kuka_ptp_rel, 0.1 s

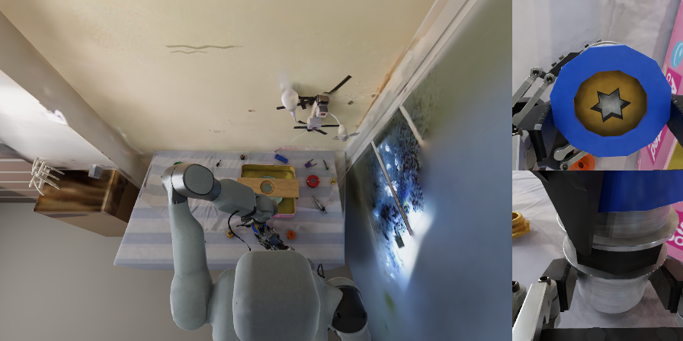R joints -95 69 8 110 -1 0 -14, 315 32 24, 68 64 -34, 69 -73 0, 56. L joints -54 -85 110 -112 68 -39 5, 311 19 75, -2 -2 -100, 99 14 -3, 71. Camera 36 25 1293, 43 1 -90, 0 -100 -1

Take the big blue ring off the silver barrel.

R: GRIP(42.3)
L: PTP_REL {A1 -0.11, A2 -0.20, A3 0.12, A4 0.06, A5 2.82, A6 0.08, A7 -1.95}
L: GRIP(56.6)
